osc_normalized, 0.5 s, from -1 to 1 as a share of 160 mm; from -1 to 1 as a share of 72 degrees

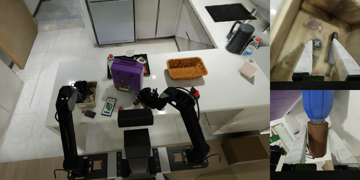R 386 -47 64, 58 34 -74, -58 -47 -67, 35. L 502 322 44, 66 3 -75, 34 -90 26, 36. Camera -155 9 1018, 55 -3 -83, -9 -100 -2

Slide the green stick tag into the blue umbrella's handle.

[0.000, 0.000, 0.000, 0.000, 0.000, 0.000, 1.00, -0.149, -0.071, 0.367, 0.032, 0.008, -0.020, 0.28]
